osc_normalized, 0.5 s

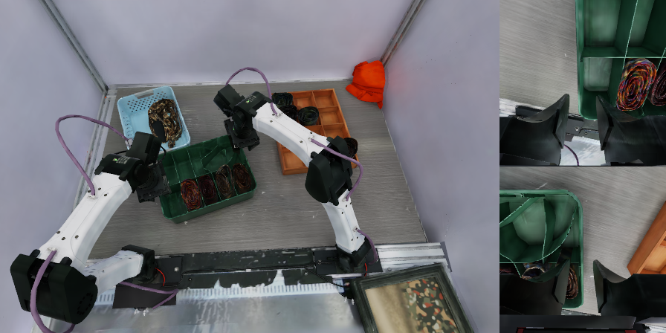R 360 2 110, 30 10 -95, 30 -95 0, 36. L 204 263 116, 30 10 -95, 30 -95 -1, 36. Camera -104 8 873, 46 -3 -89, -5 -100 1

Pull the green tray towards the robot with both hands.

[-0.014, 0.000, -0.122, 0.000, 0.000, 0.001, 0.18, -0.013, 0.015, -0.143, 0.001, 0.002, 0.002, 0.17]
